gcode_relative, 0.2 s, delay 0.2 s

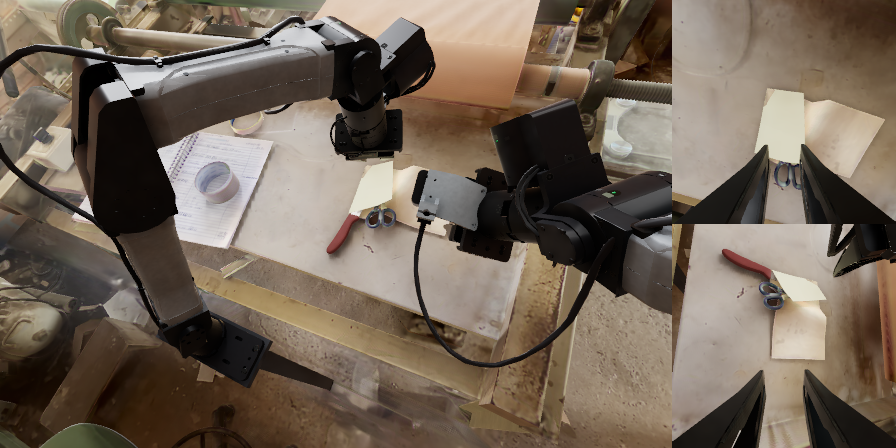R 295 -12 134, 31 54 -78, 91 5 40, 36. L 386 152 117, 28 12 -95, 33 -94 -2, 30. Camera 30 -38 571, 38 36 -85, 41 -89 -20

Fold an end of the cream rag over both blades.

T1 G91 G1 X0.0 Y0.0 Z0.0 A0.0 B0.0 C0.0 S35.8
T2 G91 G1 X0.2 Y-0.7 Z0.2 A0.0 B0.0 C0.0 S29.7
